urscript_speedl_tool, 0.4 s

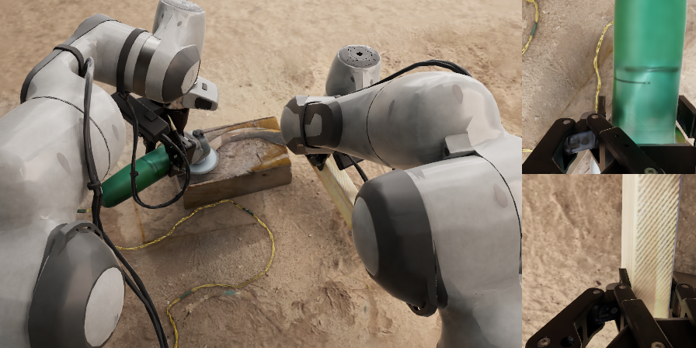R 151 859 571, -3 100 4, -89 -1 -46, 31. L -207 772 509, -25 93 -27, -75 -1 66, 65. Camera 963, 0 85 53, 100 0 0

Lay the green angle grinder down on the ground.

speedl(in_tool([0.000, 0.000, 0.000, 0.00, 0.00, 0.00]), a=5) # right
rq_move(255) # right
speedl(in_tool([0.094, -0.042, 0.033, 0.10, 0.10, -0.25]), a=5) # left
rq_move(180) # left
